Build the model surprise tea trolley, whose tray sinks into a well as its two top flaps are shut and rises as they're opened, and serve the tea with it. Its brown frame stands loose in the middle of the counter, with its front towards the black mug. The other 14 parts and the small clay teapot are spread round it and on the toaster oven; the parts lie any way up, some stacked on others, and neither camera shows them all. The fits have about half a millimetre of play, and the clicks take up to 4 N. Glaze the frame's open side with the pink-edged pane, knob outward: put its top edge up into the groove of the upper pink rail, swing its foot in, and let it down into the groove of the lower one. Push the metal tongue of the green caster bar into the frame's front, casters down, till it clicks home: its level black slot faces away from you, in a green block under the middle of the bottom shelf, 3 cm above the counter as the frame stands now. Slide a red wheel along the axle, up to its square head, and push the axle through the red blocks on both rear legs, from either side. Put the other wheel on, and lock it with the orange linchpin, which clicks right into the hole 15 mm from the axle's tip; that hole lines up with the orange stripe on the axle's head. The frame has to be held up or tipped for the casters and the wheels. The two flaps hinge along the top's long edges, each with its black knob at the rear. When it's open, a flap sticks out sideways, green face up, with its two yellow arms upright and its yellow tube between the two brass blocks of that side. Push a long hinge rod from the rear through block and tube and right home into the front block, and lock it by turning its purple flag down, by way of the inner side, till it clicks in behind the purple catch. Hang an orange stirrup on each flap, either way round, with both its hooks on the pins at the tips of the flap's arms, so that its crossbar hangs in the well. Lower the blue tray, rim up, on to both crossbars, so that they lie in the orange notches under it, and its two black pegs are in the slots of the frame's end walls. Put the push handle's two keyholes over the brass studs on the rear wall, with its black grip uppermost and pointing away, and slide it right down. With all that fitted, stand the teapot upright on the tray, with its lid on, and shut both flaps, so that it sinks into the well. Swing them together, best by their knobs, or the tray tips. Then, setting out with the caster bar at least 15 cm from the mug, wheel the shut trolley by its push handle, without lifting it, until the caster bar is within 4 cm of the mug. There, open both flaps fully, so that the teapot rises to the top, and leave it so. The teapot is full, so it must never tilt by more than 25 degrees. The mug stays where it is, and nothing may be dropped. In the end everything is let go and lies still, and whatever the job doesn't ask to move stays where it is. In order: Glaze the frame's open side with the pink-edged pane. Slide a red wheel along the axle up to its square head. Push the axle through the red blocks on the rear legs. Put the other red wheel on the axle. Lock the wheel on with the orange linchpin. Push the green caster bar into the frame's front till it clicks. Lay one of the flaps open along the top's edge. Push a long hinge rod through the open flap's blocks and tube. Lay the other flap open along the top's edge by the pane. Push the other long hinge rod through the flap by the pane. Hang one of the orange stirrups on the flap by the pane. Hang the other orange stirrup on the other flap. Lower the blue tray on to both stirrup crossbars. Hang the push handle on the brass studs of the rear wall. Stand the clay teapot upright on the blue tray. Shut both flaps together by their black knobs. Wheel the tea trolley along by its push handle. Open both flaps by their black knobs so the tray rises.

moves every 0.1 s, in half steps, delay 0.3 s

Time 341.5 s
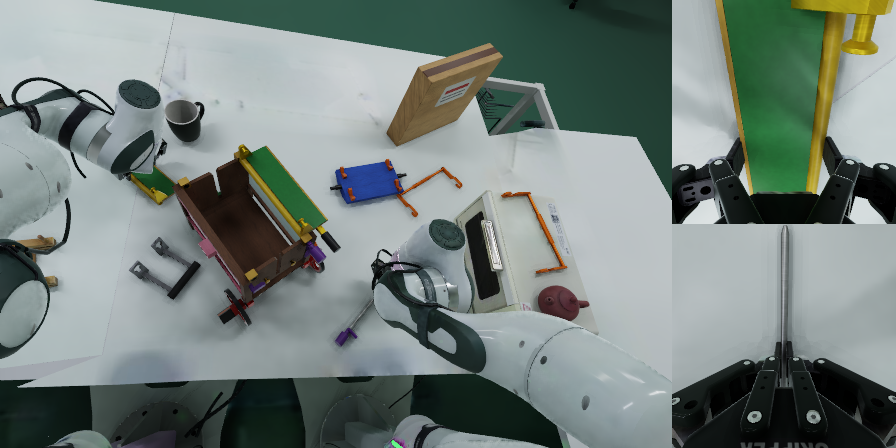C563 R574719304498600498576501435007e594581213 L406718377469595510439489422072e412604264

R491502502 L501500496
R491502502 L501500496
R491502502 L501500496
R491502502 L501500496
R491462502 L501460496
R491422502 L501420496
R491382504 L501382496
R491346510 L499350498
